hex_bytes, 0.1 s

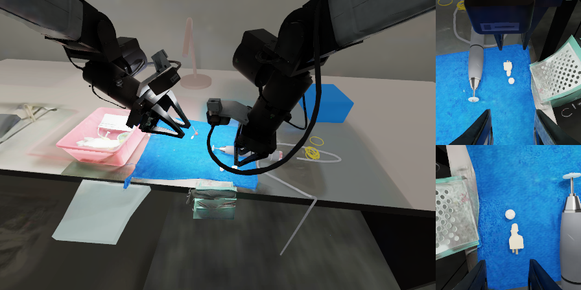R 52 278 278, -33 94 4, 22 3 98, 32. L -73 230 313, 81 55 -20, -23 -1 -97, 33. Camera 339, 1 67 75, 100 -2 0

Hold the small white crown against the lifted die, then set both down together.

80080280B7FD8017F2A7F800800800800800800A6C
